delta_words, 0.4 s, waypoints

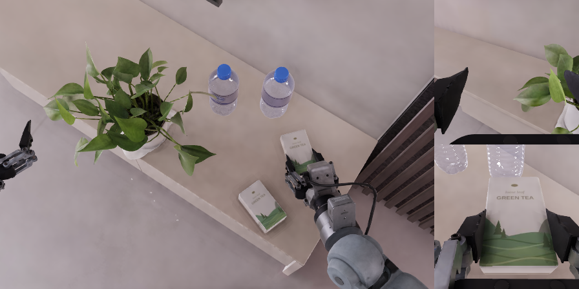R 180 1125 348, -23 49 84, 97 0 26, 53. L -385 911 346, 6 28 96, 100 0 -6, 92. Camera 1197, 0 95 31, 100 0 0

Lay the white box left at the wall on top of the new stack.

R left 66 up 17 near 93 tipaway 1 ccw 18 close 12
